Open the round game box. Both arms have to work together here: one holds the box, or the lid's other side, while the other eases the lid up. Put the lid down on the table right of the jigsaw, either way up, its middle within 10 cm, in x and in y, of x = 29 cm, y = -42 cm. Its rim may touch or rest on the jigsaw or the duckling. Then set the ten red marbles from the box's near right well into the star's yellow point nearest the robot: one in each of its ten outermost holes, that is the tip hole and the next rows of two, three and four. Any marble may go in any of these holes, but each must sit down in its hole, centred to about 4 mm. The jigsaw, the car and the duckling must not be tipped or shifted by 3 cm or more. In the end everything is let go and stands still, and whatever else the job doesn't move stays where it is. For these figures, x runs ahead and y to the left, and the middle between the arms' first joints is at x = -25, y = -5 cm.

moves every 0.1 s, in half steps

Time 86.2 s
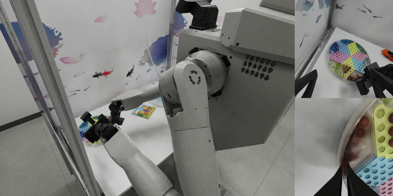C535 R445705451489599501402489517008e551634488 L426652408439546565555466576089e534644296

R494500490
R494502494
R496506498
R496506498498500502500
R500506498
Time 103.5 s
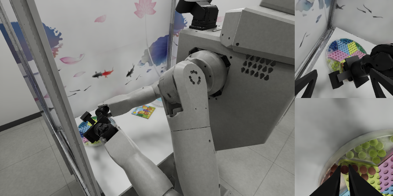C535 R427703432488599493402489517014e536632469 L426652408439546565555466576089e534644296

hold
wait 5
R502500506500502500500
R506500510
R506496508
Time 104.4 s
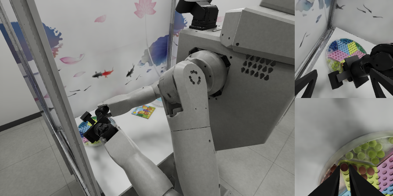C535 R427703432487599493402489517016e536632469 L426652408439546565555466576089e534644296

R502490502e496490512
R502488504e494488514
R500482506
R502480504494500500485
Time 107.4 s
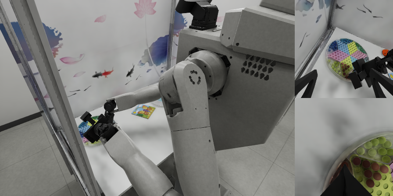C535 R433704434485591462401489513000e546637478 L426652408439546565555466576089e534644296

R508512522
R506510524502500498514
R506510522502502498509
R506508522500502498507
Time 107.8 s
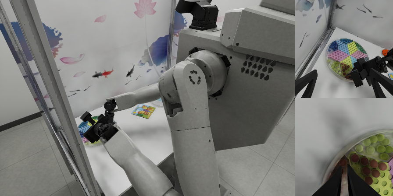C535 R432704436484591461402488513009e546636478 L426652408439546565555466576089e534644296

R506508524
R506510526e502492516
R508510526e502490518
R506500522504500498493
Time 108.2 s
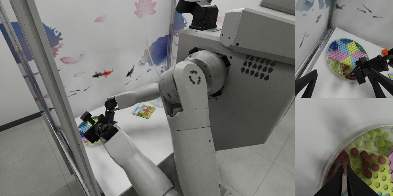C535 R432704439484590461402488514004e546635481 L426652408439546565555466576089e534644296

R504488514504500500493
R502468500516506496519
R502454494530512494519
R496462496536512494515
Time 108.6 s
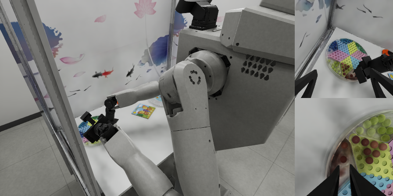C535 R434702443486595472402491519017e546633484 L426652408439546565555466576089e534644296

R492476488536512496500
R496492488536514494500
R502498492536514492500
R500508492522506496500
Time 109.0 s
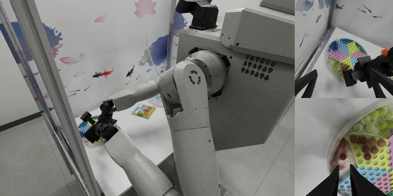C535 R434700442489599499404490526018e540628482 L426652408439546565555466576089e534644296

R494516490506500500500
R496518496
R504520506
R504512502e506514490
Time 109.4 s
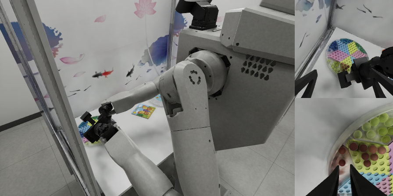C535 R433701439489599502404489525018e538628479 L426652408439546565555466576089e534644296

R502504498e506512492
R504504496
R504504500
R504504498
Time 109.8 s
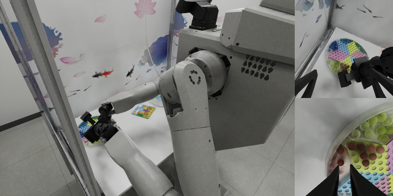C535 R433701440488599502404488525018e538630478 L426652408439546565555466576089e534644296

hold
R506502504
R510502508500502498500
R506508506
R500514498500500500500
R498518494
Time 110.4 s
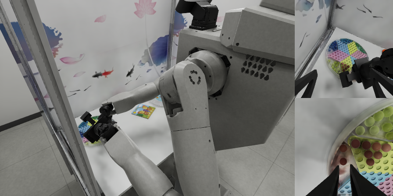C535 R434703441490599502404490526018e539630478 L426652408439546565555466576089e534644296

R502524498
R500520496
R500516496
R500510496
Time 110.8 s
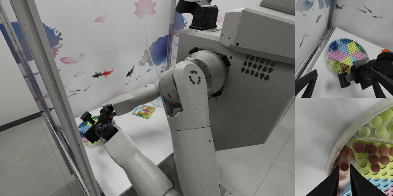C535 R434707441490599502404490526018e539632477 L426652408439546565555466576089e534644296

R500506498
R498504500500500502492e504510492
R498504500500500502492e504510492
R504502502500500498495
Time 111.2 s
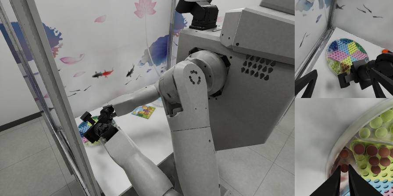C535 R434707441489599502404489526013e540633476 L426652408439546565555466576089e534644296

R504494512502502498500
R502486512
R498480506
R498474502
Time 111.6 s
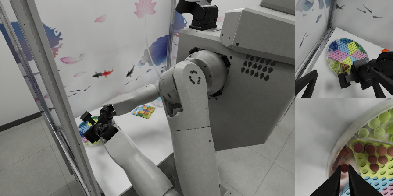C535 R434705441490599502404490526013e540632476 L426652408439546565555466576089e534644296

R498472504
R492464498498496502500
R482458490496494502500
R472466480492490504500
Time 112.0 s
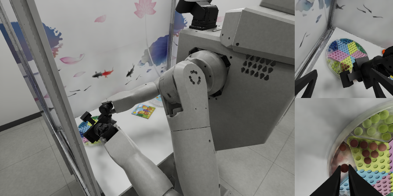C535 R433700440490599500403490524013e539630478 L426652408439546565555466576089e534644296

R466478476490488504500e484498478
R470494474492490504500
R478510476494492502500
R490516486496496500500
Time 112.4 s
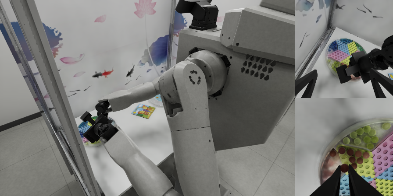C535 R428697437488599494402489518013e536629475 L426652408439546565555466576089e534644296

R494516496
R498508496
hold
hold
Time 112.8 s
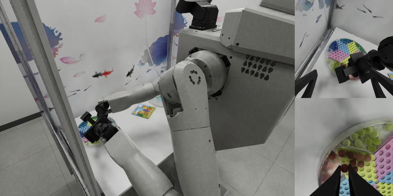C535 R427700437488599494402489518013e536630473 L426652408439546565555466576089e534644296

hold
R498506500500498502500
R500512498
R500516500
R500516502
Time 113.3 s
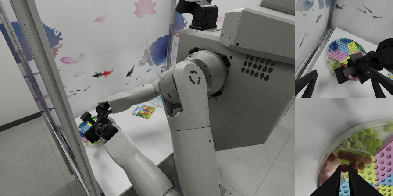C535 R427701437487599493402488518013e536631472 L426652408439546565555466576089e534644296

R500512500
R500510498
R498504500
R498502502
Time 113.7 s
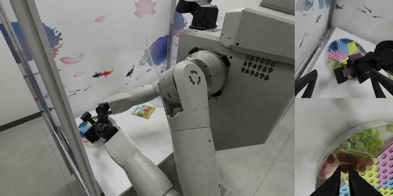C535 R427703437487599493402489518013e536631472 L426652408439546565555466576089e534644296

R498500504500498500504
hold
hold
hold
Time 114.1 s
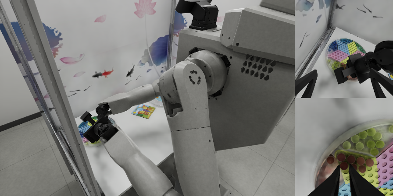C535 R427703437487599493402489517016e536631472 L426652408439546565555466576089e534644296

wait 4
R504500504502502500500
R508500508
R506496508
R502490502
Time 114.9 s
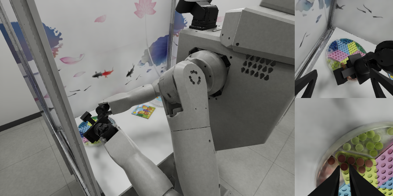C535 R427702436487599493402488517016e536631472 L426652408439546565555466576089e534644296

R502488506
R500484506
R504478496490504500484e506494520
R506472488480506502484e516502524
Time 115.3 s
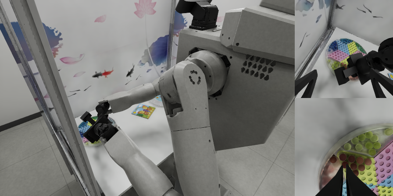C535 R428699434487599488402490518003e537631474 L426652408439546565555466576089e534644296

R514480486470508506500
R518490484462512510500
R526512482466510506500
R528524482474506502500
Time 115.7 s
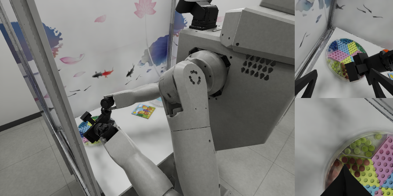C535 R429695433480593470405488527000e544636477 L426652408439546565555466576089e534644296

R516526484486504500500
R504524488
R496516490
R496512490
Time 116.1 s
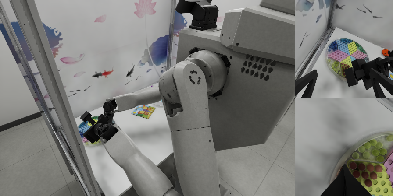C535 R431701431480591465405490529000e547639475 L426652408439546565555466576089e534644296

R500510496
R500508498
R500506498e498494506
R500502500e498494508
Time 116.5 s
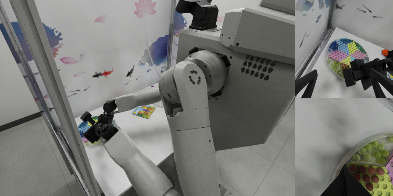C535 R431703429480591464405491529000e547639475 L426652408439546565555466576089e534644296

hold
R498496504
R498496504
hold
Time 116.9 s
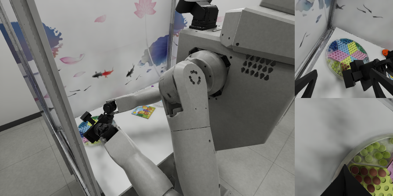C535 R431702429480591464405491529000e546639475 L426652408439546565555466576089e534644296

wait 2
R502506508
R504512516
R500510508
R496508498
R500512502
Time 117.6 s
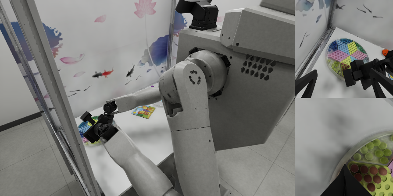C535 R431704431480591464405491529000e546639475 L426652408439546565555466576089e534644296

R506516512
R506514516
R506510516
R506508516500502498514
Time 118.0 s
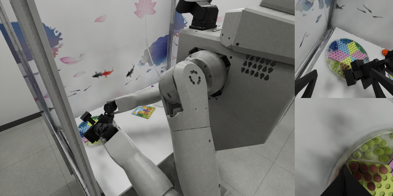C535 R431705432480591464405490529001e547639476 L426652408439546565555466576089e534644296

R506506518500500500509
R506508518502500500507e504494518
R508508520e504492518
R508506524
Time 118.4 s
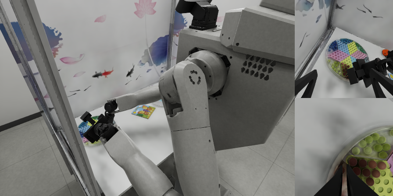C535 R431704435479591464405489528007e547638478 L426652408439546565555466576089e534644296

R506506524
R508508518
R506504516
R506502516
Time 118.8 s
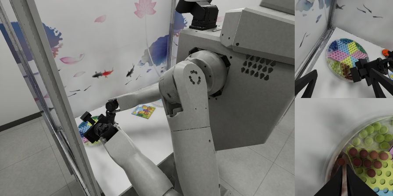C535 R432706438479591465405490529007e548638480 L426652408439546565555466576089e534644296

R508504516
R504494510498500500493
R500480500498498500493
R498460496514492498519
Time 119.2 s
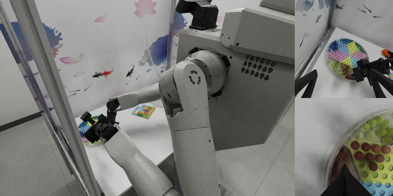C535 R434705440481592466405491528002e548637481 L426652408439546565555466576089e534644296

R494446496530488496519
R488456498538484498515
R484472488536482500500
R490488490536482498500
